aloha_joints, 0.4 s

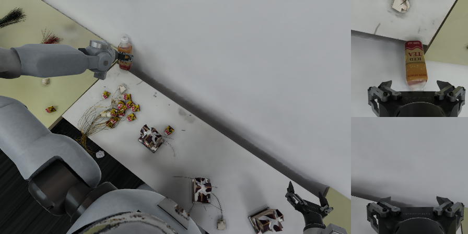R joints -107 40 53 125 49 -35 -5, 426 -336 172, 78 22 -58, 27 -96 0, 102. L joints 81 14 -5 -103 65 -7 31, 480 605 153, 57 33 -75, -34 93 16, 101. Camera 103 9 1001, 29 22 -93, 60 -80 0
[1.409, 0.251, -0.086, -1.792, 1.129, -0.122, 0.536, 0.99, -1.867, 0.692, 0.921, 2.185, 0.853, -0.603, -0.083, 1.00]

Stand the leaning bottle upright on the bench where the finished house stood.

[1.423, 0.204, -0.137, -1.771, 1.130, -0.135, 0.587, 1.00, -1.867, 0.692, 0.921, 2.185, 0.853, -0.603, -0.083, 1.00]
